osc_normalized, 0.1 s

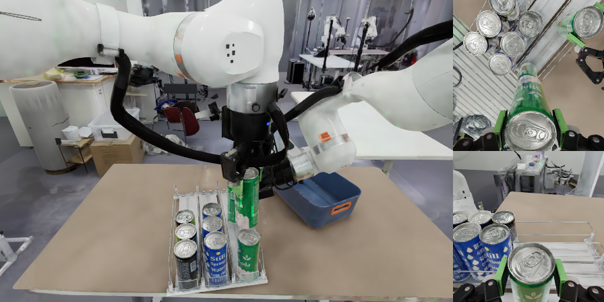R 431 4 155, -15 93 -34, 99 16 0, 53. L 278 -15 284, 0 1 -100, 76 -65 -1, 54. Camera -152 17 590, 88 2 -47, 3 -100 0

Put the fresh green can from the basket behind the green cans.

[0.000, 0.000, 0.000, 0.000, 0.000, 0.000, 0.68, -0.098, -0.023, -0.017, -0.004, 0.001, -0.017, 0.65]
